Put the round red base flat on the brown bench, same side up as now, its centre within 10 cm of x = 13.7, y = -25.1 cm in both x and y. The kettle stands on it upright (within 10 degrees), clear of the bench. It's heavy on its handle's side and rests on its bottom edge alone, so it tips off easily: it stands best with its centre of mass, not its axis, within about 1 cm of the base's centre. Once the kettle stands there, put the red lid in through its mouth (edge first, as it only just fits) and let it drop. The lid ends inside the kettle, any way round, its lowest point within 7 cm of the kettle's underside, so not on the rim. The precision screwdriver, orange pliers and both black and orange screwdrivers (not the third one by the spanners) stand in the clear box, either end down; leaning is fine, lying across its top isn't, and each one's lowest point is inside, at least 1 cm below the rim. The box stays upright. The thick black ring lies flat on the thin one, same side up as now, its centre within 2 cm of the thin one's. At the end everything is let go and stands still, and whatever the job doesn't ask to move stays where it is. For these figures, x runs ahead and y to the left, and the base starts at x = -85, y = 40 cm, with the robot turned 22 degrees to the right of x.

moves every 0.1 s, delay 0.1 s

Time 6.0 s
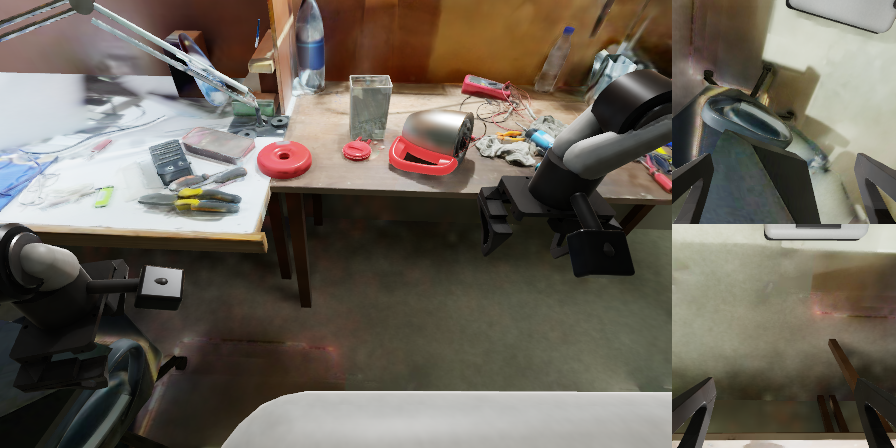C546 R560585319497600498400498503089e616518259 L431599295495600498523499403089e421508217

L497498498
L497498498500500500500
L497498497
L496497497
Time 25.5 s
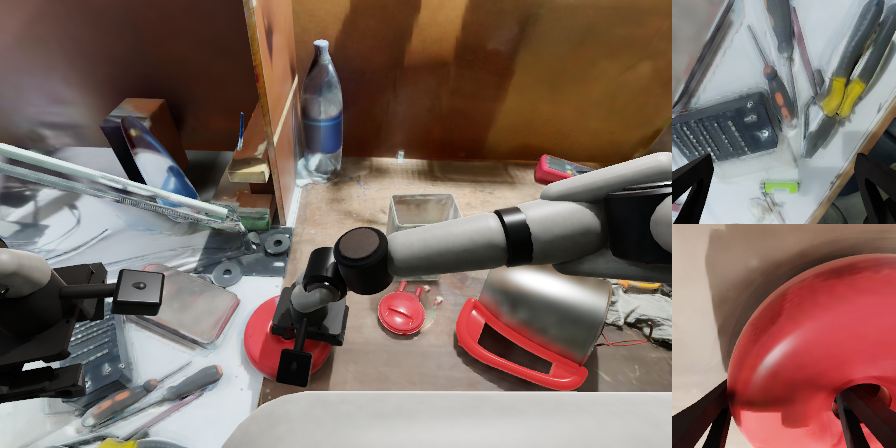C546 R492637314500600500402500517065e576551303 L429596290495600499526500403089e427508209

R499502498
R499502498
R499502497
R499502497
R499502498
R499502497
R499502497
R499502498
R499502497
R499501497
R499502497
R498501497
R498501497
R499496497
R499490498
R499489498
R500487498
R501484499500502501490
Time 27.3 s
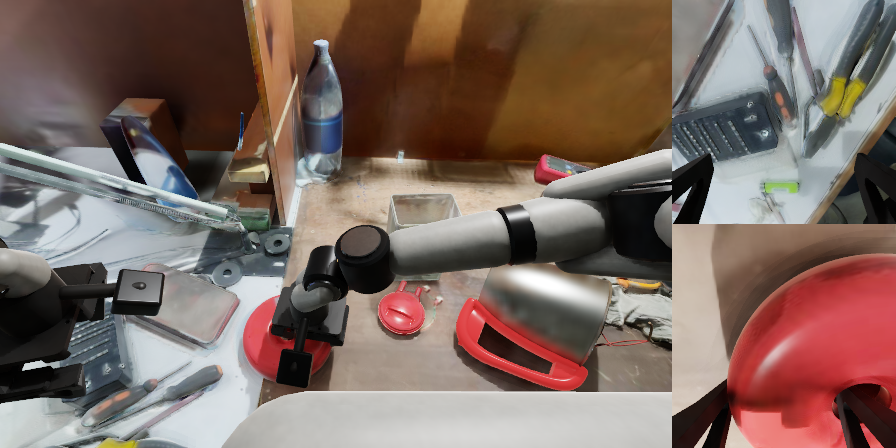C546 R492635313500600500401500517065e577550303 L429596290495600499526500403089e427508209

R502482499
R502483500499502500490
R503483501499503500490
R503483500499503501490
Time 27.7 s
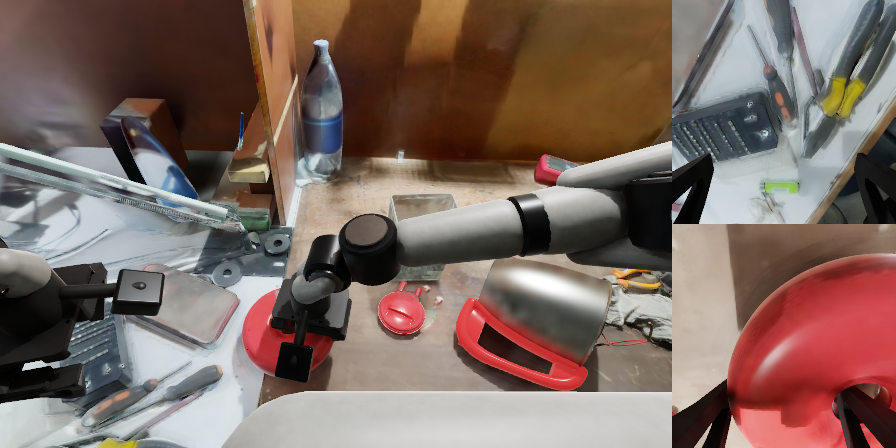C546 R493629313500600500402500519065e579547303 L429596290495600499526500403089e427508209

R502484499499502501490
R504484500500503500490
R505484501500503500490
R506484501499503500490
